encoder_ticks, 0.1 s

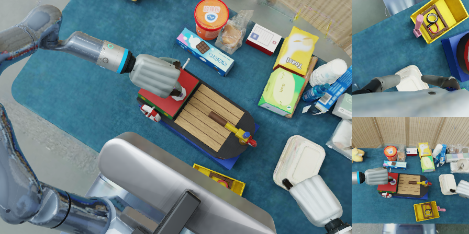R joints 3 -70 90 -83 141 63 89, 343 -283 241, -16 6 -99, 35 93 0, 35, tips -15 100 119, -28 132 136, -31 81 85, -49 78 81, -63 79 64. L joints -84 -38 24 -88 120 73 -3, 399 170 304, 21 -1 -98, -3 -100 0, 46, tips 18 93 125, 36 132 136, 29 80 71, 47 78 67, 63 84 55. Camera 216 14 1083, 14 10 -99, 58 -82 0
2088,1252,3072,1100,3656,2769,3066,35,-15,100,119,-28,132,136,-31,81,85,-49,78,81,-63,79,64,1095,1610,2321,1045,3413,2878,2015,46,18,93,125,36,132,136,29,80,71,47,78,67,63,84,55

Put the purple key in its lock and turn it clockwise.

done
